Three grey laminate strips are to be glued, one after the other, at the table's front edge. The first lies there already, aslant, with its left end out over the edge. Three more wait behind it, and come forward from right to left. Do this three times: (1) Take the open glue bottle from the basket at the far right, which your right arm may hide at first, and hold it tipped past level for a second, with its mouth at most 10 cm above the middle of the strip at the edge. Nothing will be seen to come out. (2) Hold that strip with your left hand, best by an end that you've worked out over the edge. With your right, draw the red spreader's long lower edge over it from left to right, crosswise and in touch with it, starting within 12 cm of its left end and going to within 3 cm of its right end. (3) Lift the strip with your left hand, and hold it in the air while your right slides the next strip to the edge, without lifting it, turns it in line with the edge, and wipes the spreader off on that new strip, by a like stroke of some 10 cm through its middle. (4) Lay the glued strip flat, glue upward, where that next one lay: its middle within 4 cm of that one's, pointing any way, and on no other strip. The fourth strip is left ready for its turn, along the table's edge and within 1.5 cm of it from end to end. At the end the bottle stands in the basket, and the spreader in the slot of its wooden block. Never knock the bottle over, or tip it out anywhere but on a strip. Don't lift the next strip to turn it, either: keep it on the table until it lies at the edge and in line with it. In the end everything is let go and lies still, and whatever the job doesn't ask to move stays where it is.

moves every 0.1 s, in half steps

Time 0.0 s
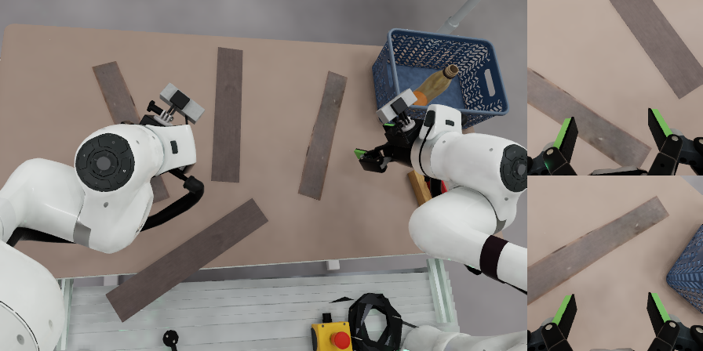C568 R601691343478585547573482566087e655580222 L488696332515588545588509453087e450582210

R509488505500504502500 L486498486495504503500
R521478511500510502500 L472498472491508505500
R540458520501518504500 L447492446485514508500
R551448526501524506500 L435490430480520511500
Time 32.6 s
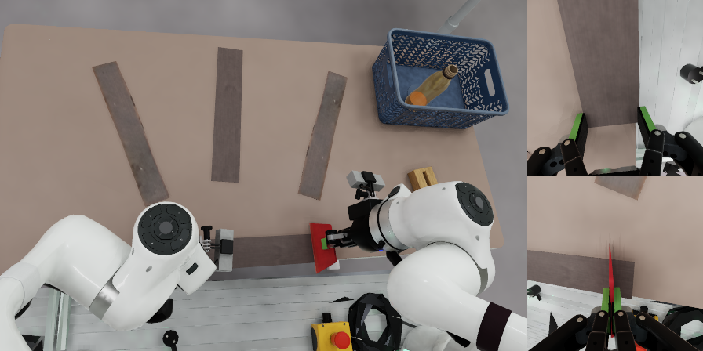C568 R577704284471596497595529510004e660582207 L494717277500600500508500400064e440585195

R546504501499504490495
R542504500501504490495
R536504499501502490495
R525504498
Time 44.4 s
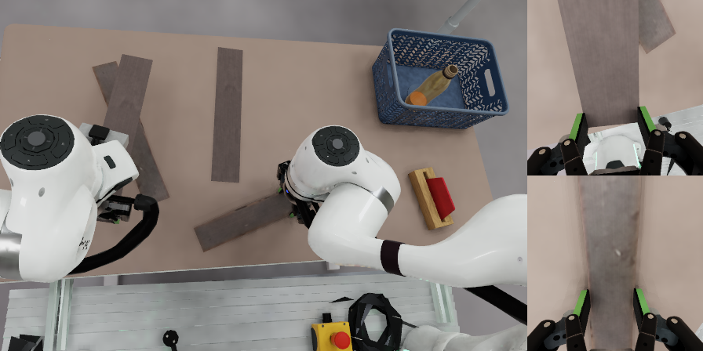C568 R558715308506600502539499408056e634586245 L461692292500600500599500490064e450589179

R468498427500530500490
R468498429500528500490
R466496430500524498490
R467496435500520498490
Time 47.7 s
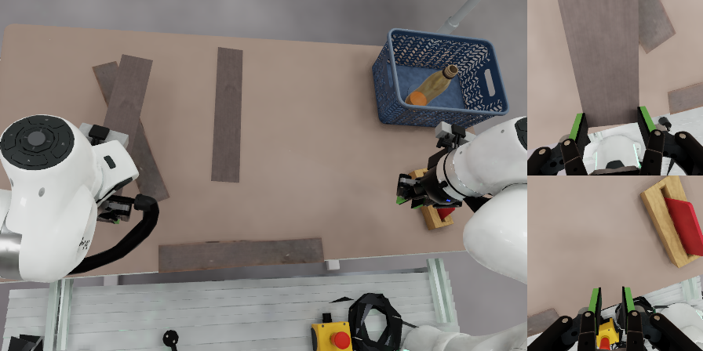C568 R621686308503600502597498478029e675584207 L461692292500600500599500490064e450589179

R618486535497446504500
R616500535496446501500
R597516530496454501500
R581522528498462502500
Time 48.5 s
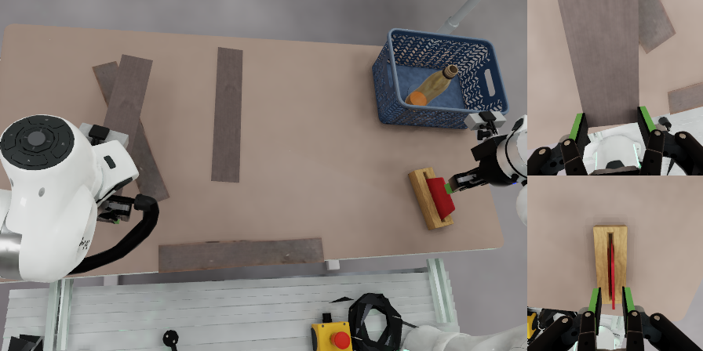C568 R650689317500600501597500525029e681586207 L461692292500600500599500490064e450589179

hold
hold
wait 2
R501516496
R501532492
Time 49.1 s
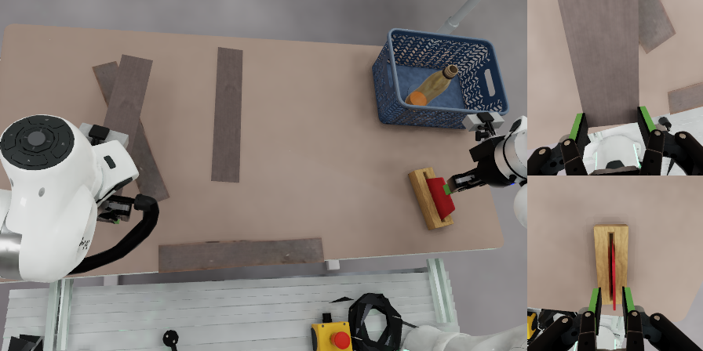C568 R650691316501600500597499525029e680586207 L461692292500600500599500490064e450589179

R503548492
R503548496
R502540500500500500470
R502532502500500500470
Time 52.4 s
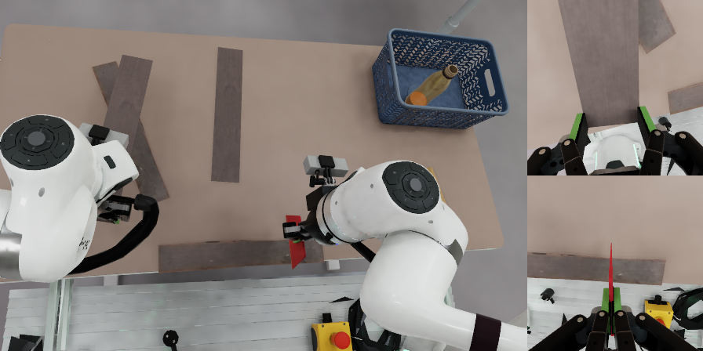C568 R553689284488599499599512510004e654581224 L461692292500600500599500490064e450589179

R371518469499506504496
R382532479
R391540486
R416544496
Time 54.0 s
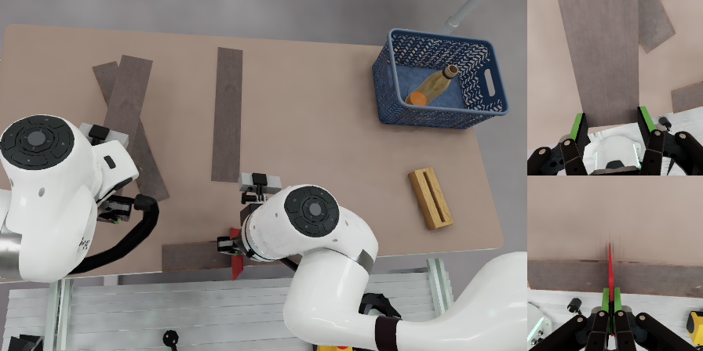C568 R529703280487599499599513507004e634585236 L461692292500600500599500490064e450589179

R546504503
R548504503
R546506503
R544506502
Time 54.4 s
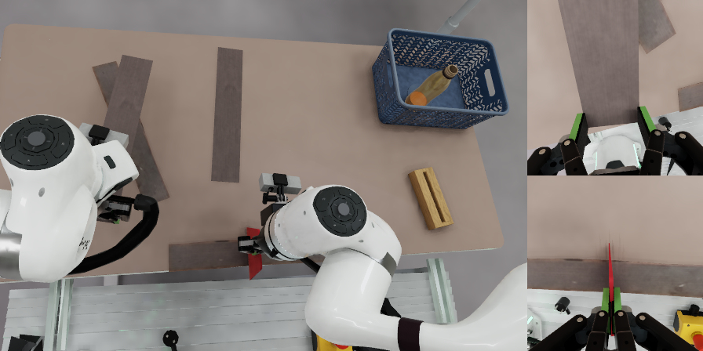C568 R539703280487599499599513507004e640583232 L461692292500600500599500490064e450589179

R544504502
R548504503
R548506503
R546506503
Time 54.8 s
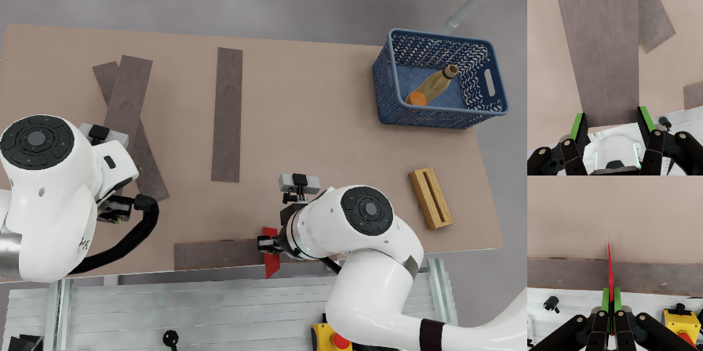C568 R548703281486599499599514507005e646581229 L461692292500600500599500490064e450589179

R546506503
R538506502
R532506503
R516504502
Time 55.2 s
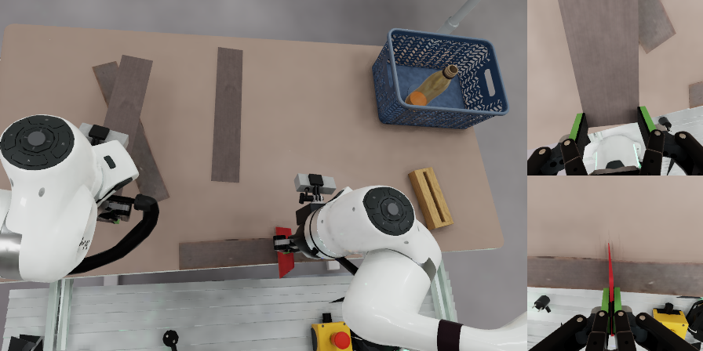C568 R555703281486599499599514507004e651581226 L461692292500600500599500490064e450589179

R506504501
R500504500
R500504500
R500504500
R500504500
R500504500
R500504500
R500504500
R500504500
R502504500
R502504500
R502504500
R512504500
R522504501
R534504501
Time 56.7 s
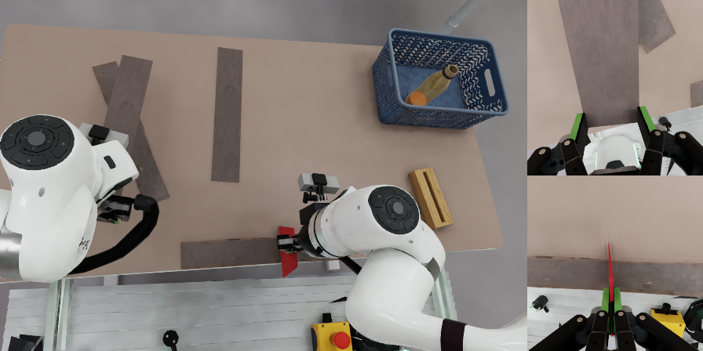C568 R557703282486599499599514507005e652581225 L461692292500600500599500490064e450589179

R540504502
R534504501
R530506500
R518504499
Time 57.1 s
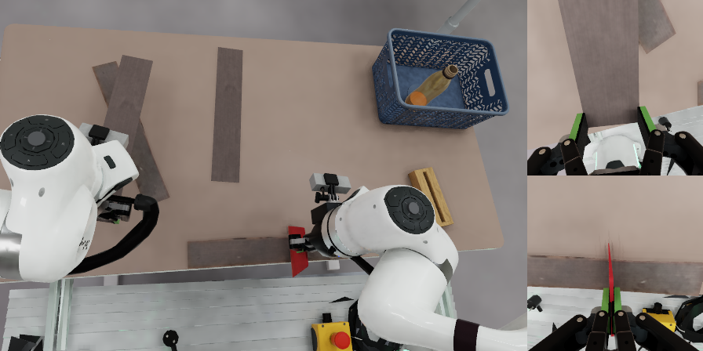C568 R562703282486599499599514507005e655580223 L461692292500600500599500490064e450589179

R512504500
R506504499
R506504499
R506504499
R506504499
R506504499
R506504499
R506504499
R506504499
R506504499
R506504499
R506504499
R512486500 L516500502
R518466501 L533502507
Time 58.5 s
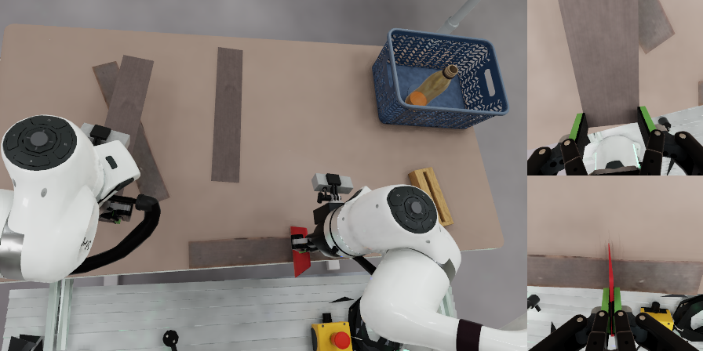C568 R564702282486599499599514507004e657580221 L463692293500600500599500490064e450589180

R538434514500498498495 L569504514500496500490
R555416522503496496495 L586504519
R594436538501494494495 L610506520500496500490
R615464545501492494495 L620506524500494500490
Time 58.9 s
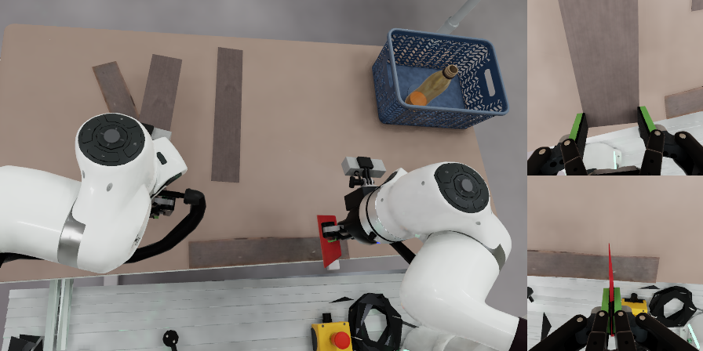C568 R578689288490599499599510511004e667582213 L482694296500600501600500492064e452586188

R630486553501492494495 L628506525498494500490
R628486553503492496495 L627506527498494500490
R626486549503492496495 L626506526
R628490549503492496495 L626506524500494500490
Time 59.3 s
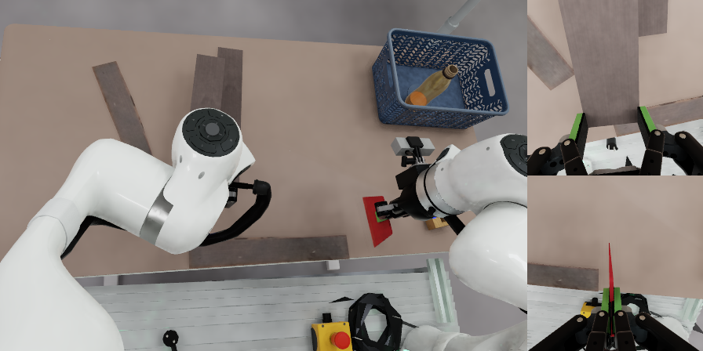C568 R605688299493600499598507517004e674584206 L509695301500600500600500496064e457583204

R626490549501494494495 L624506524500494500490
R626490551501494494495 L624504526500494500490
R626488551501492494495 L624506526500494500490
R628488551503492494495 L626506526500494502490
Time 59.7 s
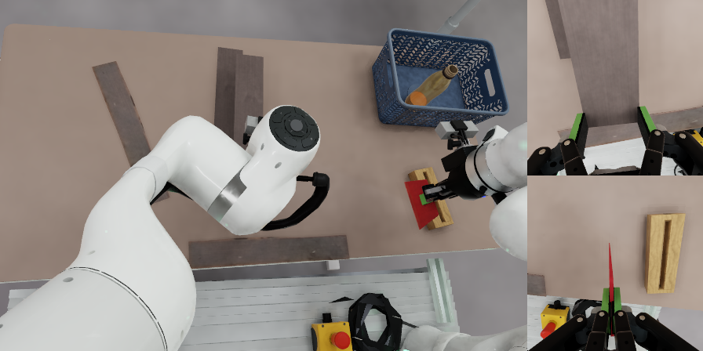C568 R632686309498600499598503522004e676585203 L535697306500600501600500500064e464584222

R616496547503492496495 L624506526
R607508544501494496495 L624506526498494502490
R561536527 L623504528498494502490
R524556516 L624504526500494502490
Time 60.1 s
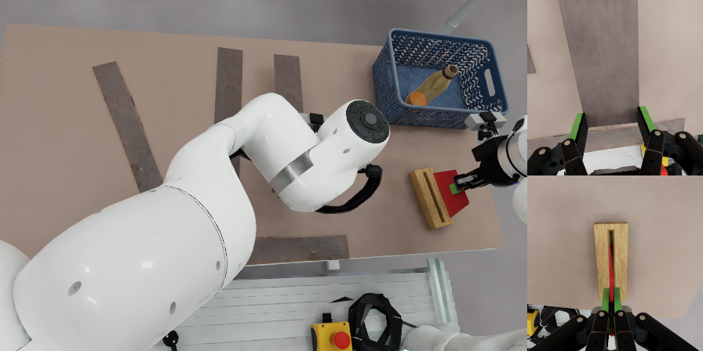C568 R650691316500600499597500525004e674584206 L562698311501600500600499504064e473591242

R499556504 L626506526500494502490
R501544504 L622508526
R503530505 L592538523500496502490
R500530500 L564564517
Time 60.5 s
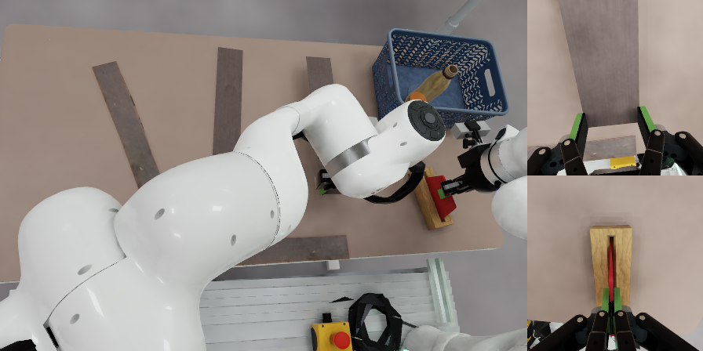C568 R650700316500600499597500525004e672583211 L584704315500600499600500507064e485603256

R500516502502498500526 L527568508
R499502504502498500526 L509552505
R500498502502500500524 L498532502
R500498502502500500514 L500526500
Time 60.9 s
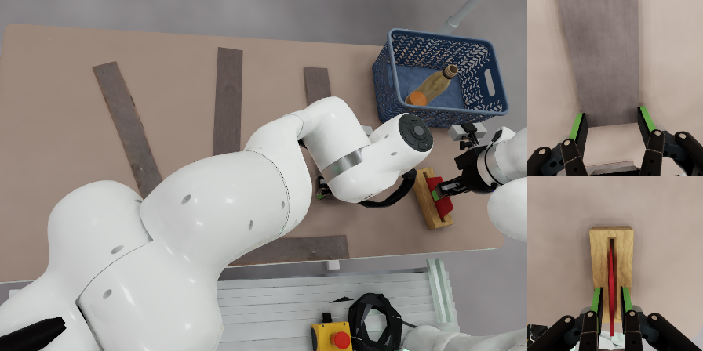C568 R650702316500600499597500526027e672583212 L586715316500600499600500507064e489608259

R500498502502500500505 L502514500500498500517
L500504502500498500517
L498500502500500502517
L498500500500500502511
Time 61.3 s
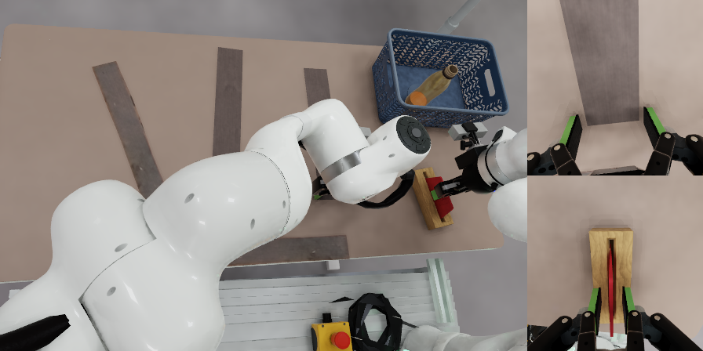C568 R650702317500600500597500526030e672583212 L586716316500600500600500507080e489609260

hold
hold
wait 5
R500484500 L500482500
R500468500 L500464500
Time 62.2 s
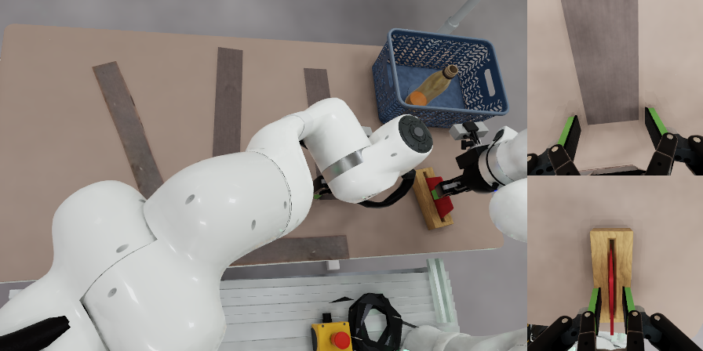C568 R650700317500600501597500526030e673583210 L586714316499600500600501508081e489608259

R502438498 L492430497500504500500
R500422498 L483412491500508500500
R501404518504504501540 L438426479500526500500
R498398538510506501540 L400452467498544500500
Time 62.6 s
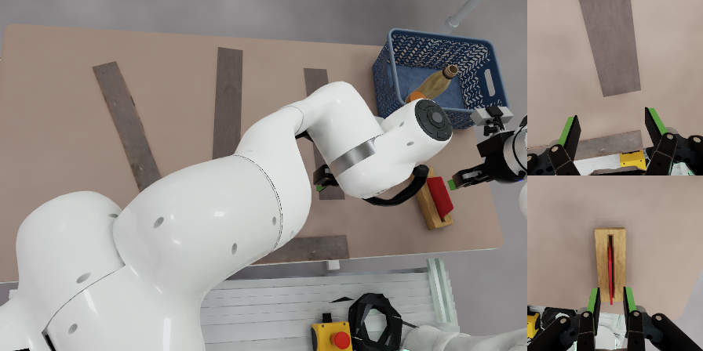C568 R650682320499600504597500524037e675585204 L579698313498600500600502493081e483600252

R497426576522508503540 L377484460498548498500
R495458600532510505540 L380490460501550496500
R497492621538512505535 L383496457500552498500
R498500625538512505525 L381494458500552498500
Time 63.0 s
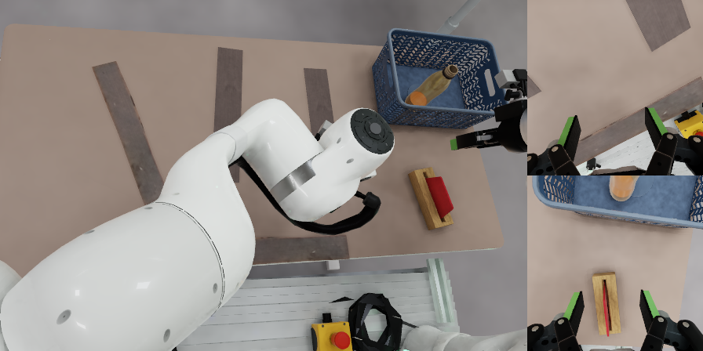C568 R649674341496596528599499516077e672583209 L554696306499600500590501456081e469587234

R498500623538512505516 L380492462500552498500
R499498617536512503506 L380494460500550498500
R500498599530510502500 L380496460500550498500
R498500583526508504500 L380496460500552498500
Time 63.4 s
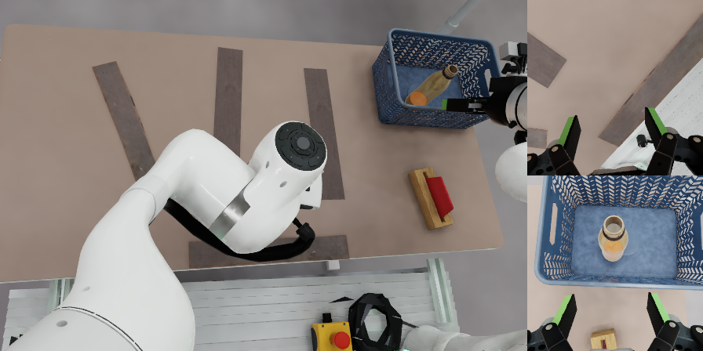C568 R649673364496586551600499508087e666581221 L528694298499600500566500425081e461583211

R502500557518506503500 L380496460500552498500
R502500539512504502500 L382494461500550498500
R501498518 L384494461500550500500
R501500508 L384494461500550500500
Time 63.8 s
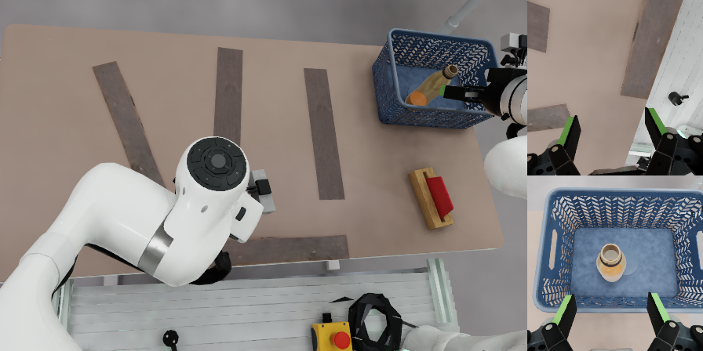C568 R649672370496582557600500506087e664581226 L504692290499600500532500405081e451585192

L400496465500544500500
L413496471500536498500
L442498481500524500500
L460500486500516500500
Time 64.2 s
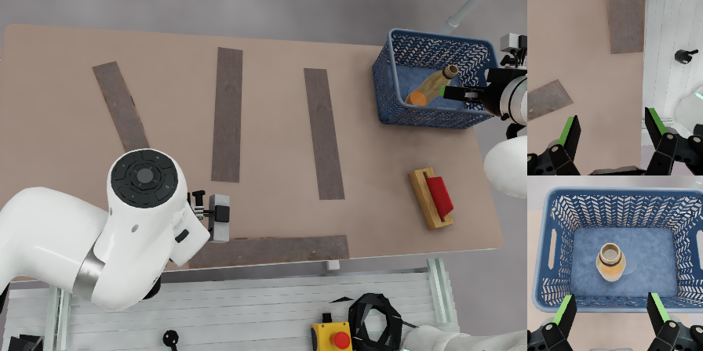C568 R649673370497582557600500506087e664581226 L489691285500600500509500400081e443589180

L483502493500508502500
L492502497
hold
hold
R498510512504500499500
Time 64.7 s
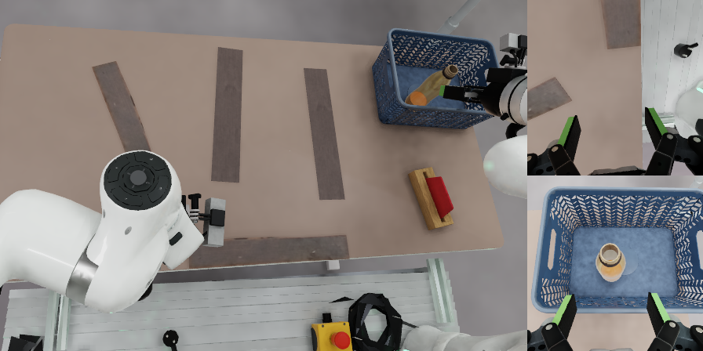C568 R649673371497582557600500506087e663581228 L487691285500600500507500400081e442590179

R497520524506500499500
R496542542512500500500
R496550554514500500500
R498552554512500502500
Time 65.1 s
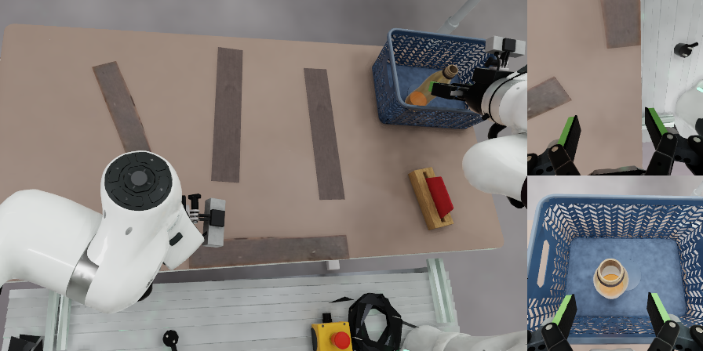C568 R648682379497577564600499505087e658582239 L487691285500600500507500400081e442590179

R495546548508500501500
R493528533504498501460
R497522524500498500460
R503508510500500500460
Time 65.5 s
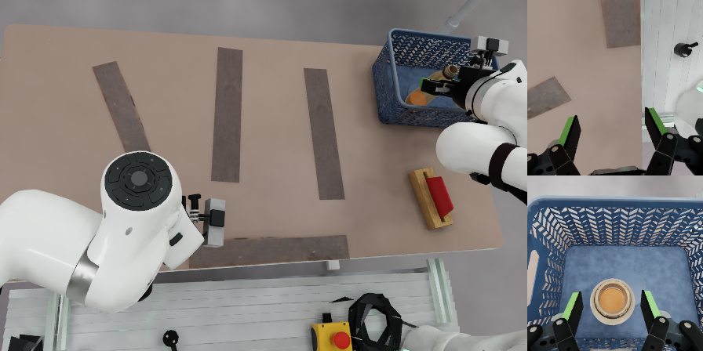C568 R647688386497576565600500505069e653584249 L487691284500600500507500400081e442590179

R501500504500500500460
R500498498500500500460
R498498498500500500460
R498498498500498500460
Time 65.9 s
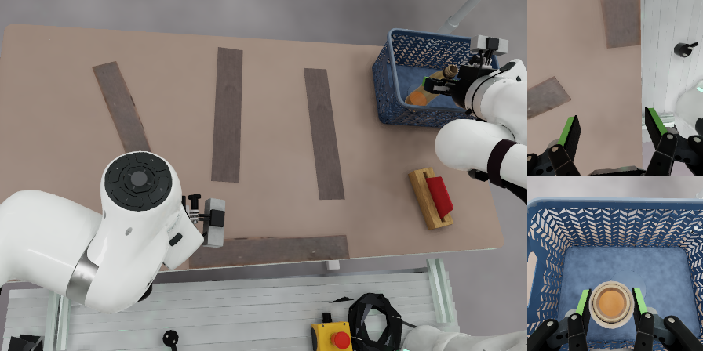C568 R647688386497576565600499505052e653585250 L487691285500600500507500400081e442590179

R498498498500498500460
hold
hold
hold
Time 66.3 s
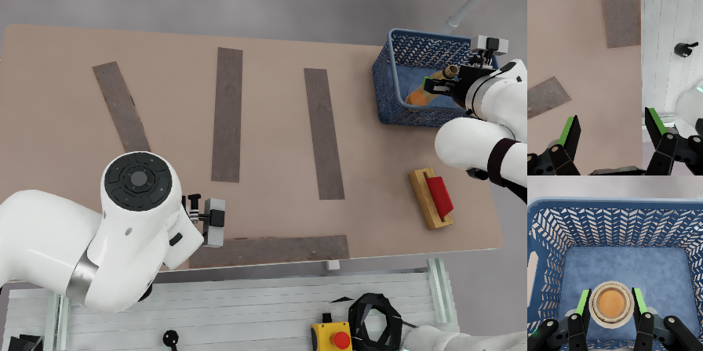C568 R647688386496576565600500506052e653584249 L487691285500600500507500400081e442590178

hold
hold
R500480500
R500462500
R502430498
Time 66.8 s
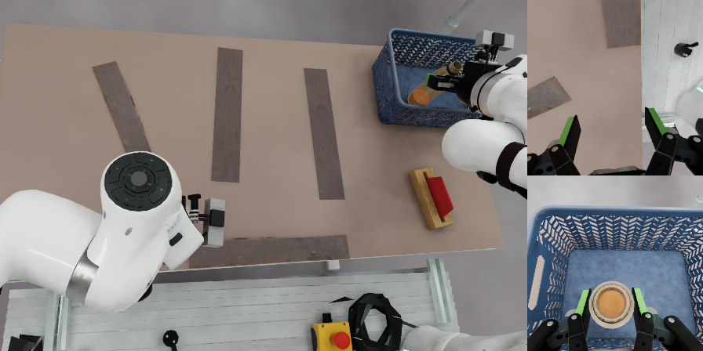C568 R647682386496575566600500506052e655583245 L487691285500600500507500400081e442590178

R502414498
R500388500
R500378500
R481388481496502499490
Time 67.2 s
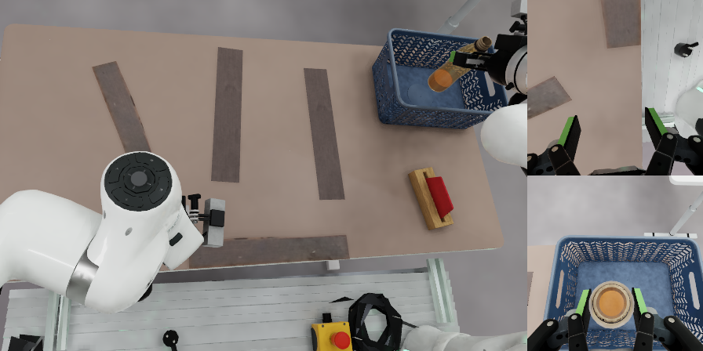C568 R647659385496576565600500506052e659581233 L487691285500600500507500400081e442590178

R463406460
R431454429492500501490
R420490412490500501490
R411512404488500500490
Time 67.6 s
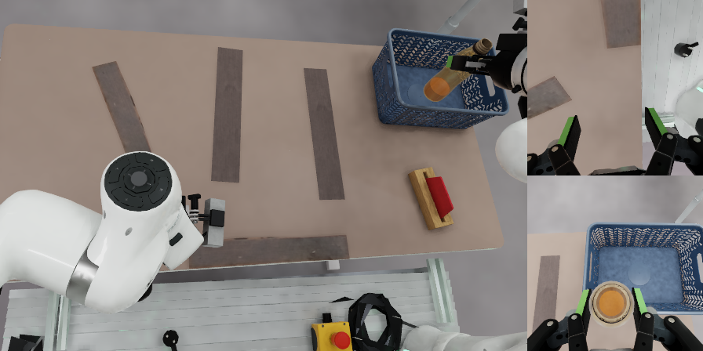C568 R632650370495580560600501506052e662581219 L487691285500600500507500400081e442590178

R413506406490502501490
R417510405486502500490
R415518405484500500490
R417528405480500501490
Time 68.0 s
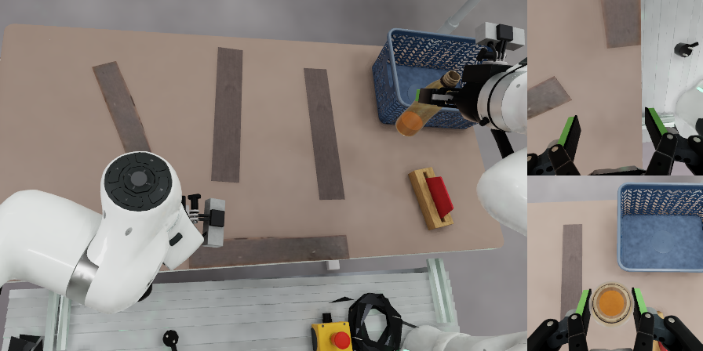C568 R614653349496586551600501506052e662582208 L487691285500600500507500400081e442590178

R419532405477502503490
R421538406477502503490
R419540405477500503490
R421542406475500502490
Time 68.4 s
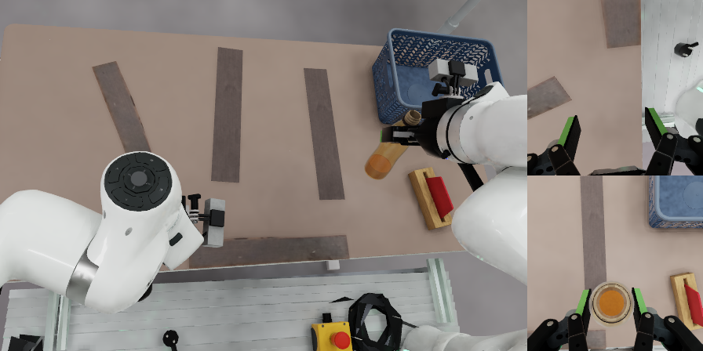C568 R597662329495593536600503505052e663583206 L487691285500600500507500400081e442590178

R421540406475500502490
R419540407475500502490
R418542409475500502490
R419540407475502502490
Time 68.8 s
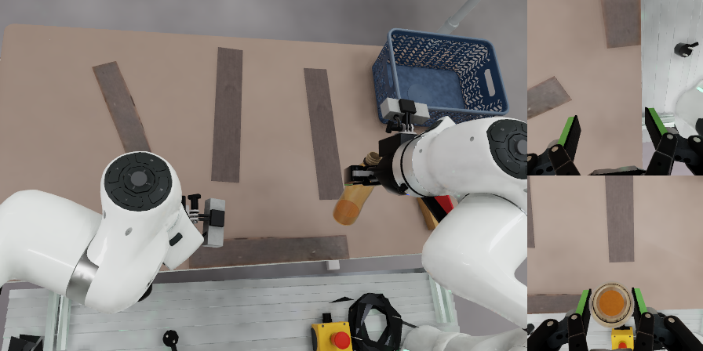C568 R580671308494598518600506504052e661582208 L487691285500600500507500400081e442590178

R419540407477502503490
R417540407477500503490
R417542407475500502490
R418540409475500502490
